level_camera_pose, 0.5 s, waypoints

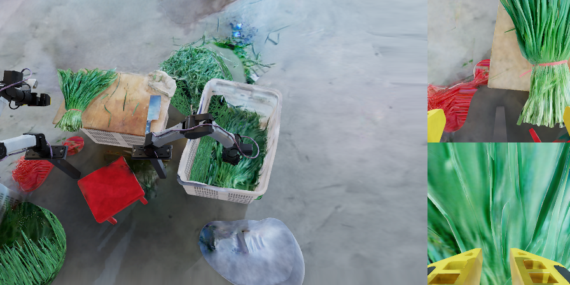R 84 1458 605, -4 100 0, 92 4 -39, 22. L -886 1138 801, 1 91 41, 100 0 0, 94. Camera 1703, 0 89 45, 100 0 0
R521865401496600500592504461022 L279785450501591541600500500094

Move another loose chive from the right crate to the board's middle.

R522870401499600500592501461022
